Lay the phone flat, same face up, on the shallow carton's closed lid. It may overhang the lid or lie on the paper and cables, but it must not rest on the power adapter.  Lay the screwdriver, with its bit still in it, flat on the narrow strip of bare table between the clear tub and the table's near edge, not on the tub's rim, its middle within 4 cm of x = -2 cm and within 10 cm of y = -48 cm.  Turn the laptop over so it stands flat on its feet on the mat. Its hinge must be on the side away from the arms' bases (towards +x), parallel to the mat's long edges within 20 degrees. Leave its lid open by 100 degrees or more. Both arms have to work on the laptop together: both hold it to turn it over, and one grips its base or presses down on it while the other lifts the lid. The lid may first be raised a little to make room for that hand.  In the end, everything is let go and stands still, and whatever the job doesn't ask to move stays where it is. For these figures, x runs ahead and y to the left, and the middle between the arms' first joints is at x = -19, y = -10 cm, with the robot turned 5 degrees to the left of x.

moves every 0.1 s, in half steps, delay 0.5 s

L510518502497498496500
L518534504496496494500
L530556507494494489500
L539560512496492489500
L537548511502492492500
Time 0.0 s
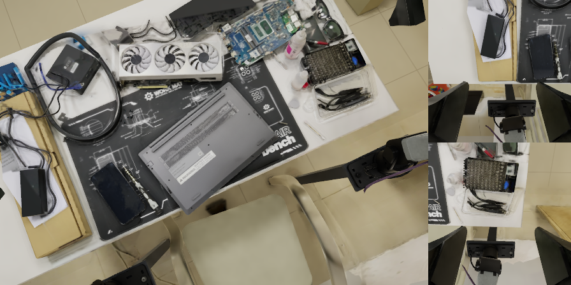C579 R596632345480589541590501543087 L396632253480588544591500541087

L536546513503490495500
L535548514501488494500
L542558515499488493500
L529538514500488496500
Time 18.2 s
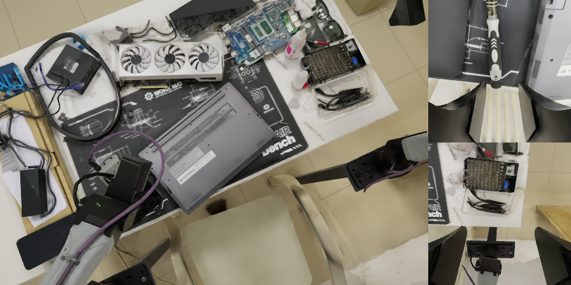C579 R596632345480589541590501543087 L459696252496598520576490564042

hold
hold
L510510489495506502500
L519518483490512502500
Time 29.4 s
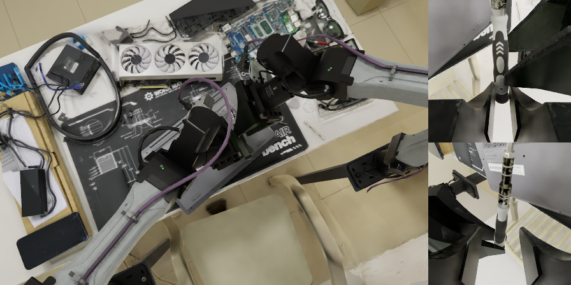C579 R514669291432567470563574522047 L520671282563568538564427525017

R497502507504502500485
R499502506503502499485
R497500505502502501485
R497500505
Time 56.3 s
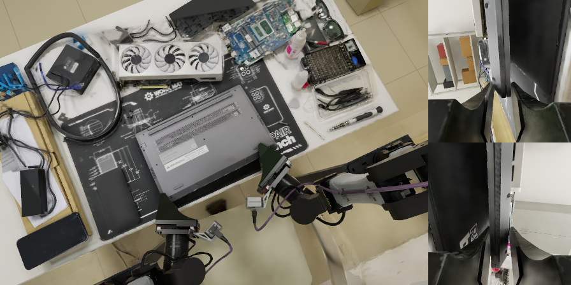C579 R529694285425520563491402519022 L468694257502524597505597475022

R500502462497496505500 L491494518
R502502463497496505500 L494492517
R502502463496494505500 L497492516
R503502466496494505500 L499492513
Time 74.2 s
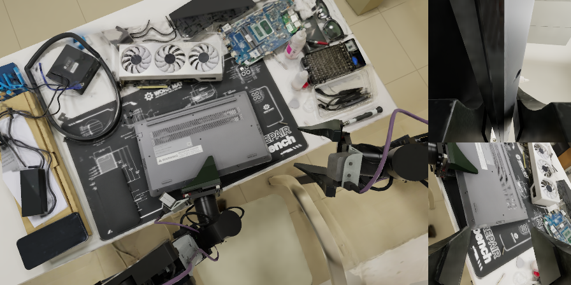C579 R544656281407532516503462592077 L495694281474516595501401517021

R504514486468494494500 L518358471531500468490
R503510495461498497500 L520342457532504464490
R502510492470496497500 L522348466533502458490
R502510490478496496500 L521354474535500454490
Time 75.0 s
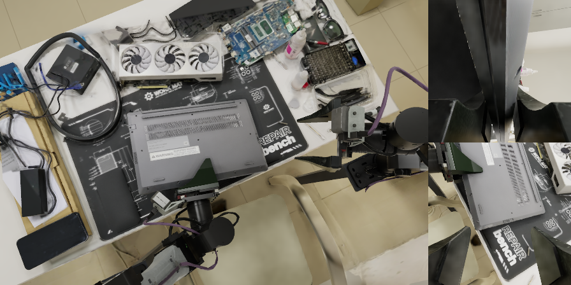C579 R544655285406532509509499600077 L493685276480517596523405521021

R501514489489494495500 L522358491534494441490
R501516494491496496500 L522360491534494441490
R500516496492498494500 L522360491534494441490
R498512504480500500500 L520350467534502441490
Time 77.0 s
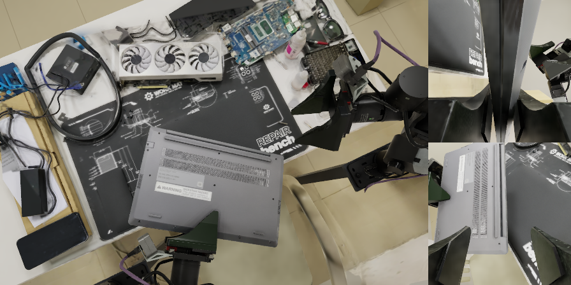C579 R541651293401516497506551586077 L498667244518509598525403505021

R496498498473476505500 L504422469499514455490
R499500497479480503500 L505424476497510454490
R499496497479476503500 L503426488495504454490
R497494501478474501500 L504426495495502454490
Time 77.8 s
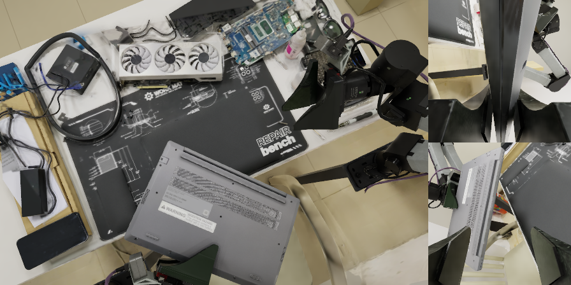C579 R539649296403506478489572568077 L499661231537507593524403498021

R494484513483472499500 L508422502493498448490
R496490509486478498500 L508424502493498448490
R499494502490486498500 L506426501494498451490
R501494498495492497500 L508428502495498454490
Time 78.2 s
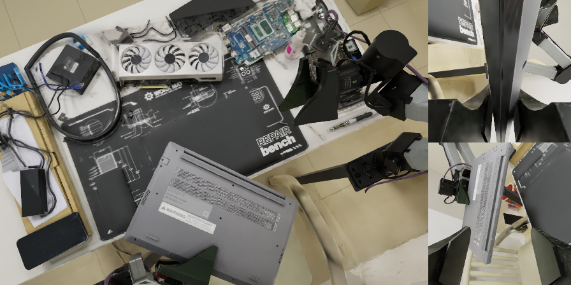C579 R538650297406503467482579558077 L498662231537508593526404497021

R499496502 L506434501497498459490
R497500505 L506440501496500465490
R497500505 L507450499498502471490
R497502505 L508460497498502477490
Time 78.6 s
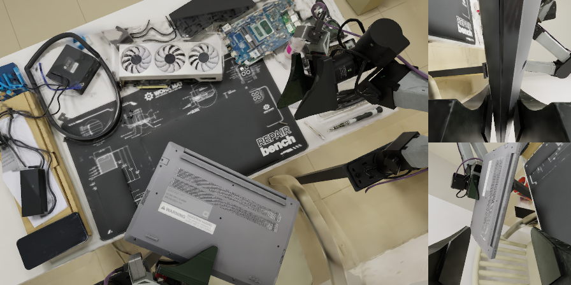C579 R538648299410501457476583551077 L499661231537507593522402499021

R497506505495500496500 L509474495499504484490
R498508504495500496500 L509484495499506488490
R499508502495500496500 L508490497500506491490
R500506500 L509490495500506491490
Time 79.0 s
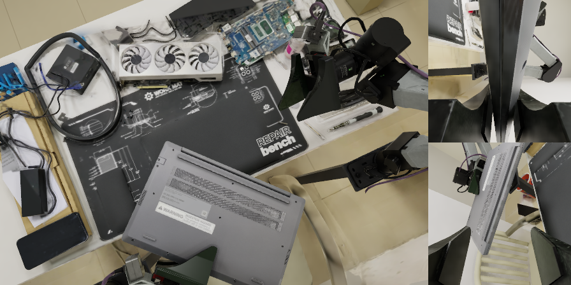C579 R538647298411500455474582551077 L498656231535504593511401500021

L510490494500506491490
L510492494499506493490
L508492497499506493490
L506492496501504494490
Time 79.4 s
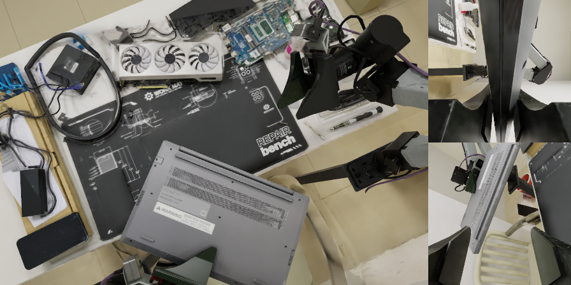C579 R537647299411500455475583550077 L498653232535503594507400500021

L504492497501504494490
L504492497499502493490
L500492500499500493490
L497492501499500493490
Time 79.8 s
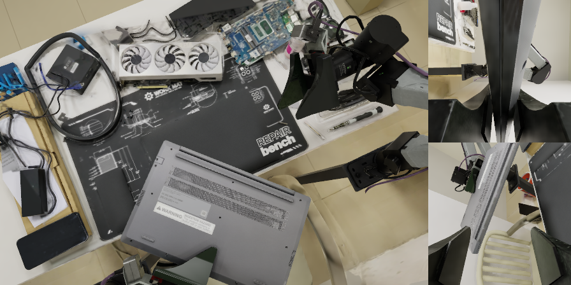C579 R537647299411501455476584549077 L499653231535502594506400500021

L497492501499498493490
L497492501499498493490
L497492501499498493490
L496492503499498493490
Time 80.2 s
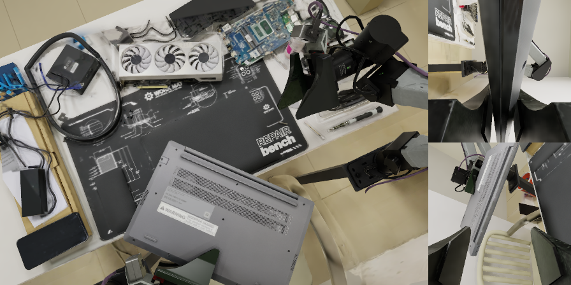C579 R537647299411501455476584549077 L500653231538503593507400500021

L496492503499498493490
R487504485490490498500 L497492501499498493490
R474508470481480493500 L497492501499498493490
R465508457476472491500 L497492501501498494490
R463500443476466491500 L496492503501498494490
R464494441477464492500 L497492501
R463494443476464491500 L497492501
R463496443475464488500 L499492502
R465498442476466486500 L498492504
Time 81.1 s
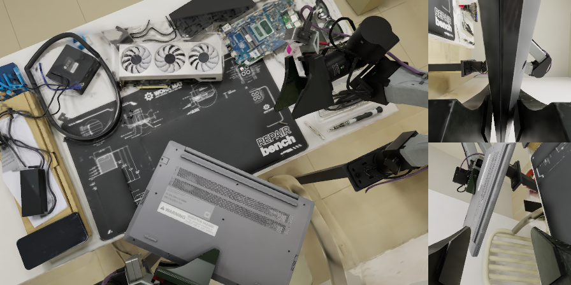C579 R534651297414501450479590539077 L500653231538503593506400500021

R466496440478466485500 L499492502501500494490
R466496440479466484500 L500490500499500493490
R465498437480464482500 L501490498500502491490
R464502435480464477500 L501490498498502490490
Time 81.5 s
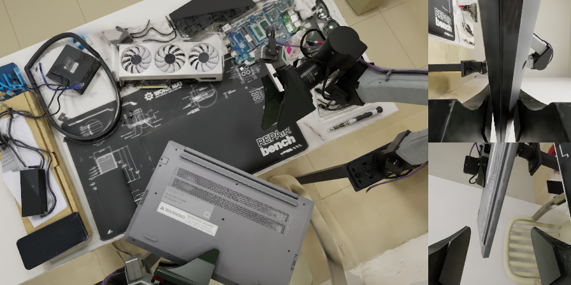C579 R527653289424499435481596521077 L500653231537503593506400500021

R468500427484464482500 L500490500498500490490
R471498429488468483500 L500490500498500490490
R483496446494478490500 L500488500498500490490
R488496455496484494500 L500490500498500490490
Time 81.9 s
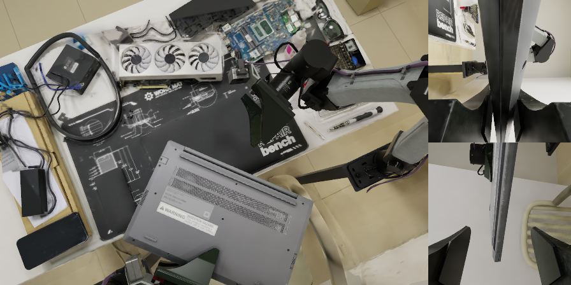C579 R520654281437498422489599506077 L500653231537503593508400500021

R490498460497486496500 L500490500500500491490
R488500459497486496500 L500490500500500491490
R492504465497490496500 L500490500500500491490
R494502471498492499500 L501488498500500491490
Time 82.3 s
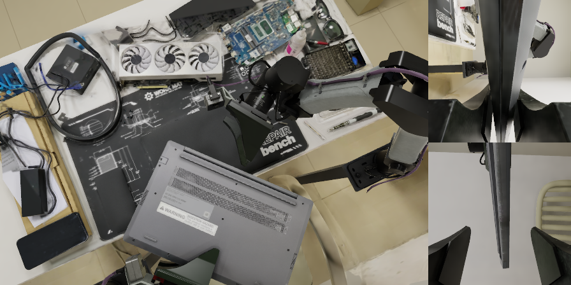C579 R515655271452497412499600498077 L500653231537503593508400500021

R494500475499494502500 L501488498500500491490
R492500474499494502500 L500486500500500491490
R494502471499494502500 L499486502500500491490
R493502472499494502500 L500486500500500491490
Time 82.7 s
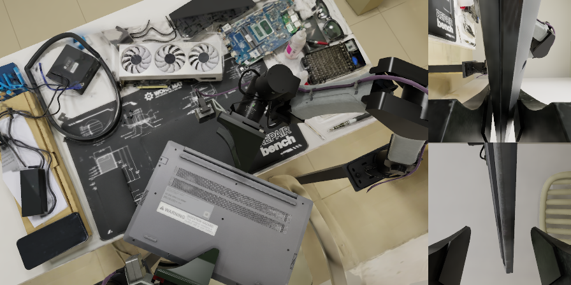C579 R513655266458497409500600497077 L500654231537503593508400500021

R491502472500494500500 L501486498500500491490
R493504477 L500486500500500491490
R495504482 L499486502500500491490
R497506488 L499484502500500491490
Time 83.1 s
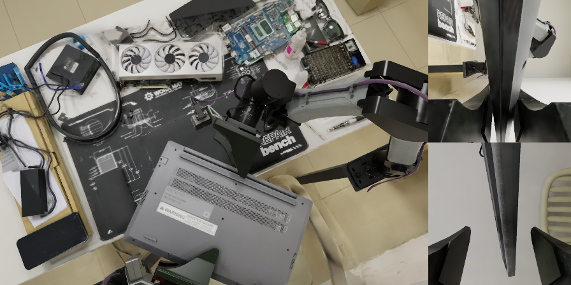C579 R512654263460497408500600497077 L500654231537503593508400500021

R496506489498498499460 L501484498500500491490
R496506489498498499460 L501484498499502488490
R498506490500498500460 L500484500499500488490
R500500491499500502460 L499486502500500491490
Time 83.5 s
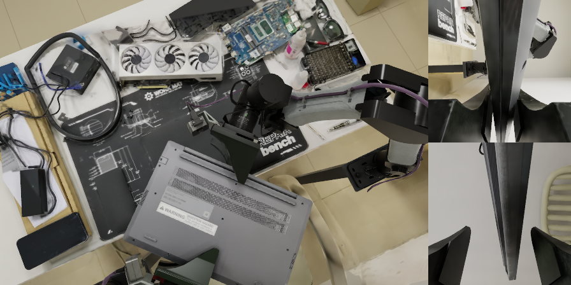C579 R512654261463497407500600497077 L500654231537503593508400500021

R498496495499500502467 L501486498500500491490
R498496495498502499475 L500492500
R498498495498502499475 L500492500
R498498495498502499475 L499492502
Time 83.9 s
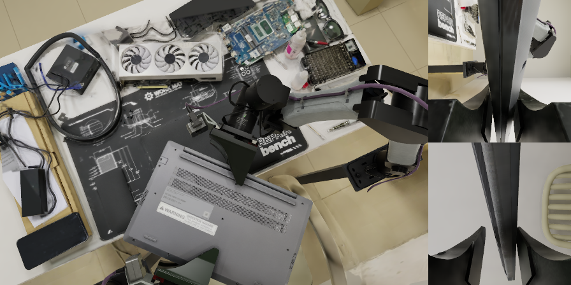C579 R511655260463497407501600496032 L500654231537503593508400500021

R498498495 L500492500
R497498496 L500492500
R497500496 L500492500
R497500496 L500494500
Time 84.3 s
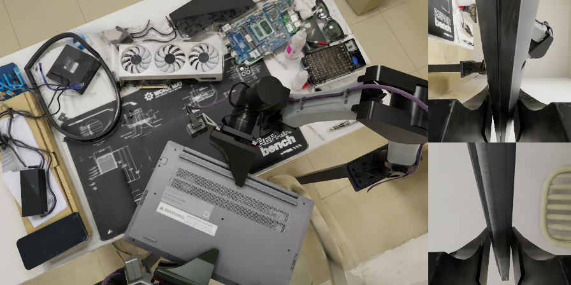C579 R511655260464497407499600497025 L500653231537502593505400500021

L500494500
L500494500
L500494500
L500494500
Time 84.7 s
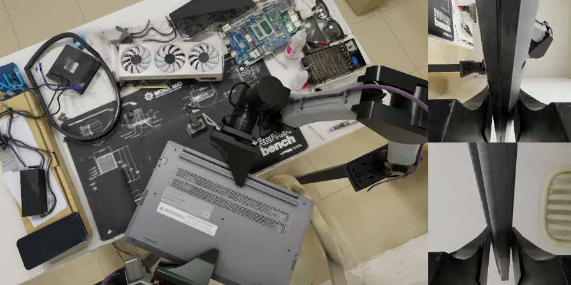C579 R511654260464497407499600497024 L500653231537502593505400500021

L500494500
L500494500
L500494500
L500494500
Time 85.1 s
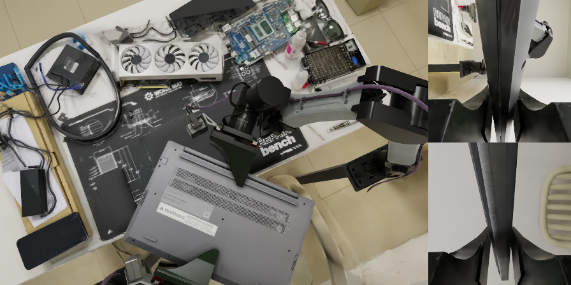C579 R511654260464497407499600497024 L500653231537502593505400500021

L500494500
R498496499500502496490 L500494500
R498490499502502496490 L500494500
R498486499 L500494500
R500480500504500495490 L502492501
R500474500504500495490 L502492501
R501472498504500495490 L502492501
R501474498507500508490 L502492501504502506490
R500476500510498520490 L502494501509500519490
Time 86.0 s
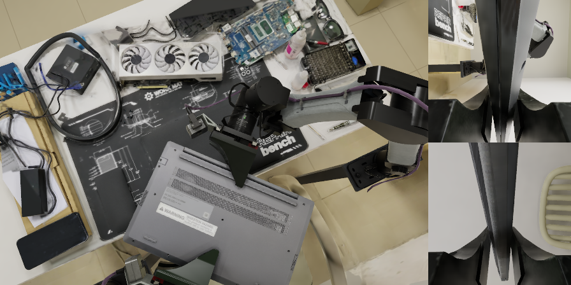C579 R511655260463497407498600498024 L500653231537502593506400500021

R500476500520498542490 L502494501516500541490
R503474499526498558490 L501492503524500558490
R503472499534498582490 L502490501533500580490
R505468498541496601490 L502486501540500598490
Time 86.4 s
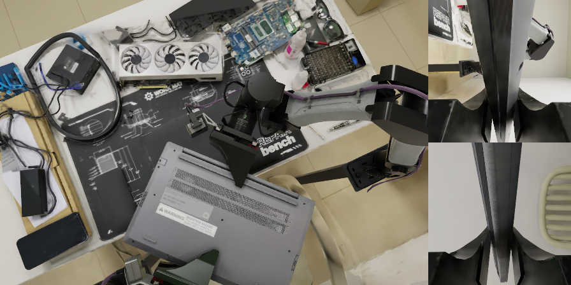C579 R511654260462499407500600499024 L500653230538502593505400500021

R505466498548496615490 L502482501545500612490
R505468498549494620490 L504482502548500620490
R507472499552494624490 L504484502549500622490
R508480497552494624490 L504488502550500625490
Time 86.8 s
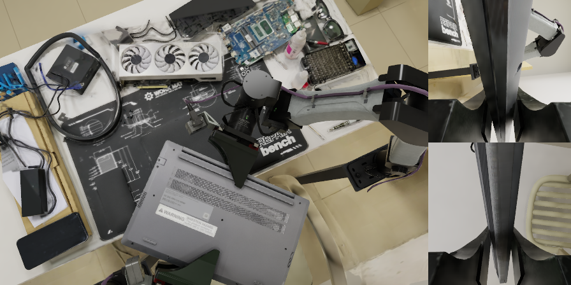C579 R511655260461500408479597509024 L499654230538501593526404491021

R511484496552494624490 L504490502549500627490
R511486496553494627490 L504490502549500627490
R508486497553494627490 L504488502550500628490
R507484499553494627490 L501484503550502628490
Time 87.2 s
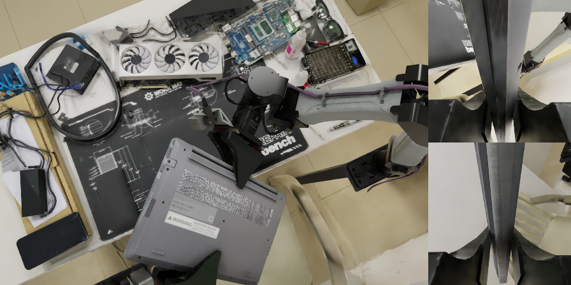C579 R510653260460500408434569529024 L499653231537501593570434473021

R505480498553496627490 L504482502550502629490
R507478499552496628490 L504482502551504632490
R507474499552496628490 L506484501552504635490
R506474501553494631490 L506486501553504637490
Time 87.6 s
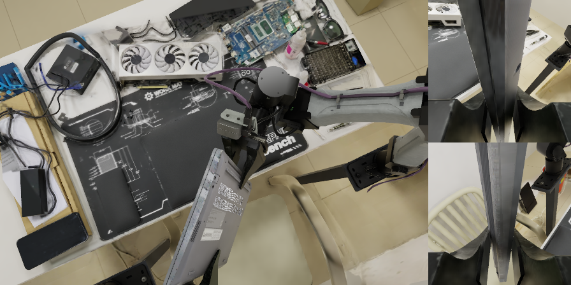C579 R511654260461501408409514539024 L499654231536501593593489464021

R506470501555494632490 L504484502553502640490
R509468500554494634490 L504482502555502641490
R512466499550492623490 L504482500551502632490
R515468496547490613490 L506484501547502621490
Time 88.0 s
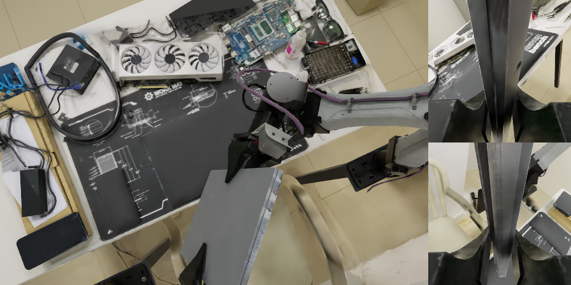C579 R510655260460501408418455535023 L499653231536500593583545468020

R518470495538490593490 L507486499538504602490
R521476492530488576490 L507490499532504588490
R524482491521486554490 L507494499523506564490
R524486491516486536490 L508498497517506548490
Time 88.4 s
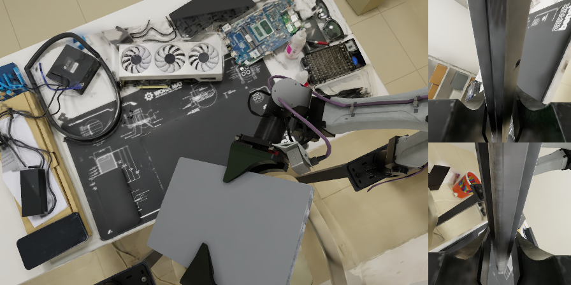C579 R509655260458501409456412519023 L499653231536500593545588483020

R524492491510484525490 L508502497512506536490
R526496492509484519490 L508504497510506531490
R526496492507484514490 L508506497509506528490
R527496490507484514490 L508506497508506526490
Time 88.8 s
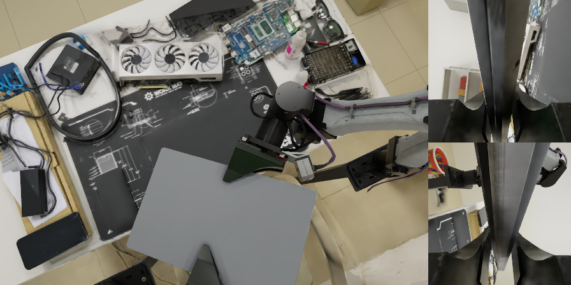C579 R508652261456501410488401505023 L499651231535499594514599496020

R524498491506486511490 L507506499507504523490
R524498491503486508490 L505508498506504520490
R524500491502486505490 L505508498504504515490
R521500492501486503490 L505508498503504512490
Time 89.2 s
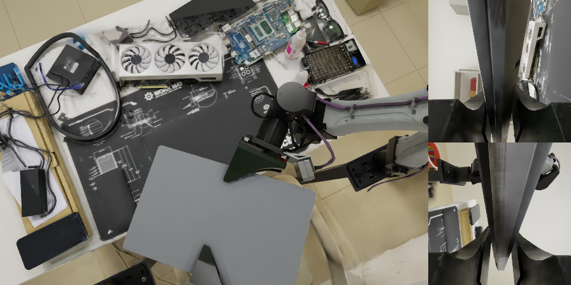C579 R508652261456500410493400503023 L499650231535499594508600498020

R521498492500486500490 L504506500502504510490
R519498493498488499490 L502506501501502507490
R517498492499490497490 L500506500501502507490
R511496494499492497490 L500506500501500507490
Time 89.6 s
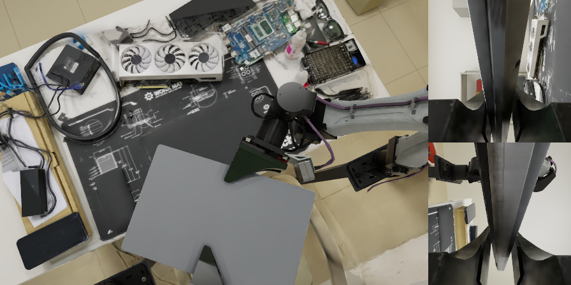C579 R508652261456500410498400500024 L499650231535499594503600500020

R507496494499494497490 L497504501
R504496495499494497490 L496504500
R504494495 L496504500
R502494496 L495504502
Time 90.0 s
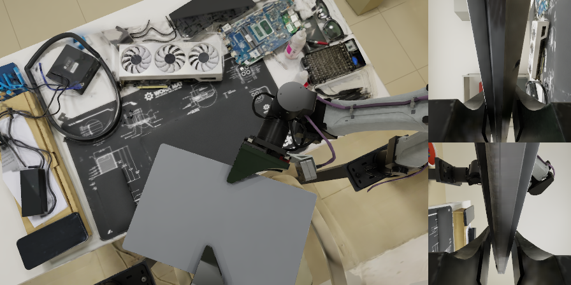C579 R510652261459500409500400500024 L500650231537500593500600500021

R501494498 L495504502
R499494497 L495502502
R499494497 L495502502
R499494497 L493502501
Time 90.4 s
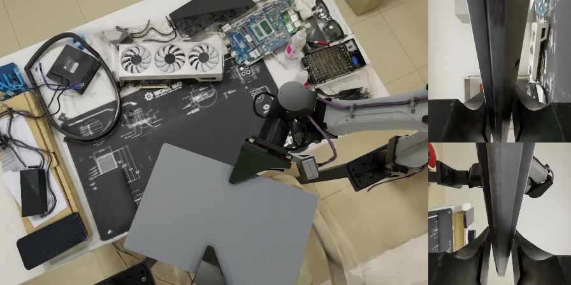C579 R510652260461500408500400500024 L501651231539500592500600500020

R499494497 L493500501
R498494499 L495500502
R498494499 L495500502
R498494499 L495500502
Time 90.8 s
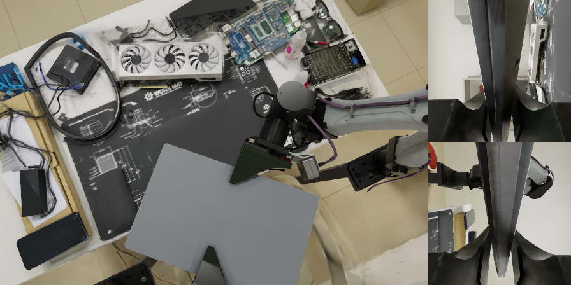C579 R511652260461500408500400500024 L501651230539500592500600500020

R498494499500502500540 L495500502
R498496499500502500540 L495500502
R495494502501504503540 L495500502
R481496517502514505508 L497494501497500488490
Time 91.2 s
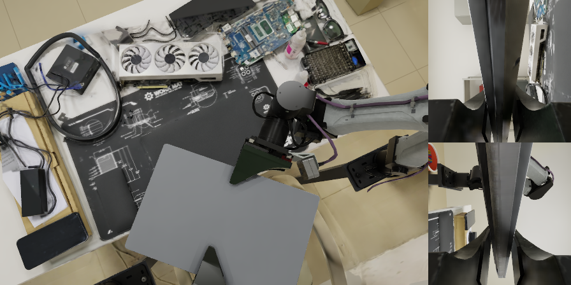C579 R511652260462500408499400500024 L501651230539500592500600500020

R476498522501518507500 L503490499496500480490
R476500522502518505500 L503490499496502480490
R480500519501516507500 L503490499496502480490
R482502516502514505500 L503490499495502482490
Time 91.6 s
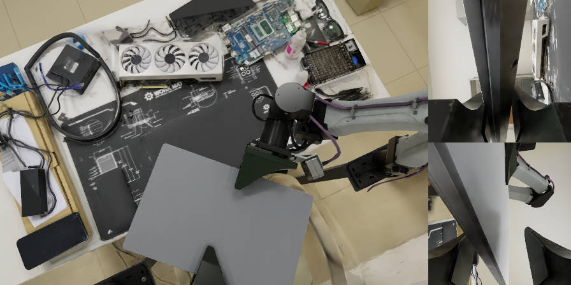C579 R514652257469500405496400501065 L500652231537502593490599502021

R496502542502520505500 L503492499496502485490
R511508567502526501500 L503494499497502488490
R516508560502522501500 L503494499498502490490
R529504560500524500500 L501494498499500493490
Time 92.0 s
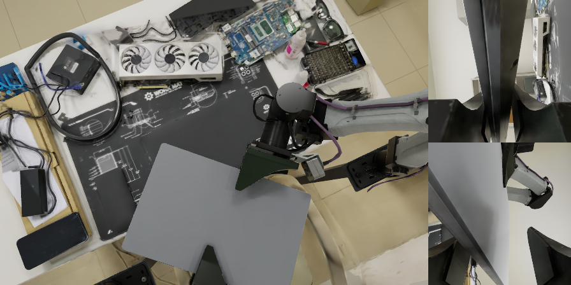C579 R513651257468500405497400501068 L500652231537501593491600502021

R536506559498526495500
R536512559496526494500
R542504562494532489500
R548506553491536481500 L504500500
